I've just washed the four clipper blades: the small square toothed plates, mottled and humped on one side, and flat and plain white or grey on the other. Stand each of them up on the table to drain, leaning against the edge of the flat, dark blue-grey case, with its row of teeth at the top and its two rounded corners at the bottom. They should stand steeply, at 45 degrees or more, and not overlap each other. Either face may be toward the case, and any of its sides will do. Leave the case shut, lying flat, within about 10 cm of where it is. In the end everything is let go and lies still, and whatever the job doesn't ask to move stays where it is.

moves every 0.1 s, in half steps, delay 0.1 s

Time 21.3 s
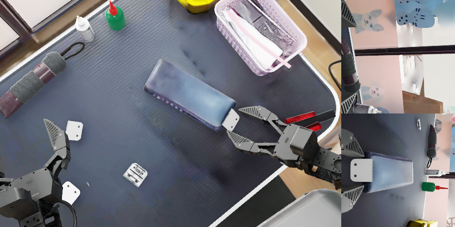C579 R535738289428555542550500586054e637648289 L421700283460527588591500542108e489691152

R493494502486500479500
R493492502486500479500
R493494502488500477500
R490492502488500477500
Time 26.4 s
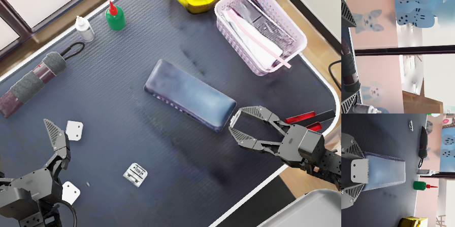C579 R535735290422544545550499587044e636650289 L421700283460527588591500542108e489691152

R494510501
R493510502
R496506502
R496504502
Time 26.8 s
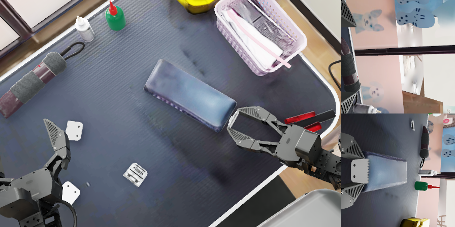C579 R535736290422544545550500587044e635652288 L421700283460527588591500542108e489691152

hold
hold
R499498502500500503514
R499498502500500503511
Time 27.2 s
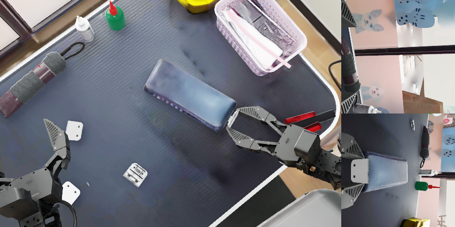C579 R534737290422544545550500586046e635652288 L421700283460527588591500542108e489691152

R498500499500500500508
hold
hold
hold
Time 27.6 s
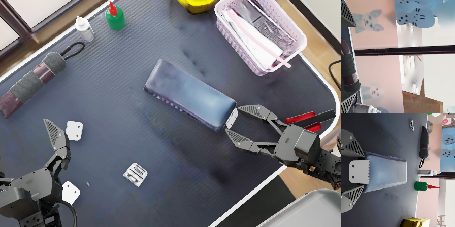C579 R534737290422544545550500586054e636652288 L421700283460527588591500542108e488690150

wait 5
R512492494 L516506493500512500500
R523484488 L531510484500524500500
R530470488500502497500 L539522470497526500488e459468436
R532460492 L547526466497524500488e458464433
R530454501498502496500 L553530466494526501479
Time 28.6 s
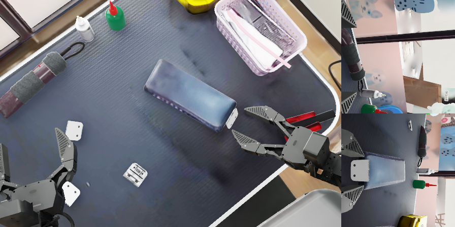C579 R538731289423544546551500586054e638647288 L430702279476526594597500524101e484686143

R530454511497504495500 L557530467496528499484
R526454518498504496500 L553526466496526499478
R524456524498502496500 L553530466494526498484
R522458530499504494506 L553528468494526501478
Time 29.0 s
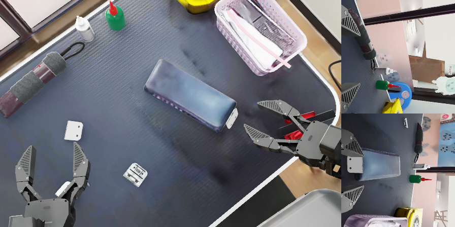C579 R544722292425547547553500585054e643635289 L442707272496529596600499504077e480680134

R521456535501504496506 L552528470494524501485
R517456537500502497506 L553530468492526501490
R517458539498504496500 L556532468490526500500
R516458541 L554530471489526501500
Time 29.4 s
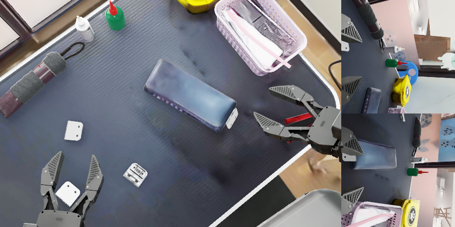C579 R548714299428550548556500583060e645623289 L453712266514534593599500485062e476676130

R516460538500504497500 L552530473489526501500
R514464540501504496500 L547528476489524504500
R511466537501502496500 L546528478488524503500
R511470534501504496500 L543526481486524504500
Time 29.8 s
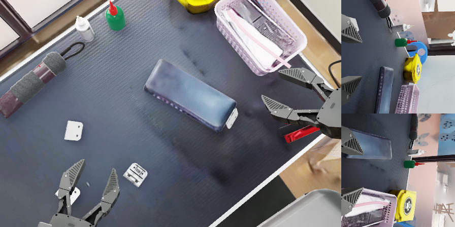C579 R551707306431552549558499582061e646611287 L463718261530542586595499468062e469673128

R511472532500504497500e493452499 L539524483485522506500
R507474529498502496500e492456501 L537520486484520507500
R508478525 L534520489483520509500
R508480522498502496500 L530518491484520510500
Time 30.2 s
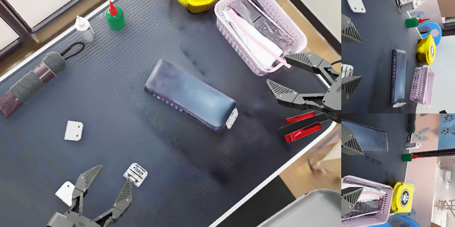C579 R553702312433554550559499580061e646603286 L470724258539554575589499454062e462670129

R508484519498504496500 L526516493484518510500
R501488511 L518508497489510507500
R501490511501502498500 L516506500489508507500
R504492511500502497500 L514512498485508509500
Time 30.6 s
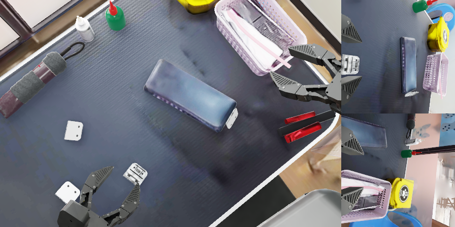C579 R554700315435556551561499579061e645598285 L474727256542563565585499447062e455670132

R502492510 L512506502490508510500
R501492508500502497500 L512506502490506510500
R501494506 L510510500487506510500
R501494506500502497500 L509506502488506508500
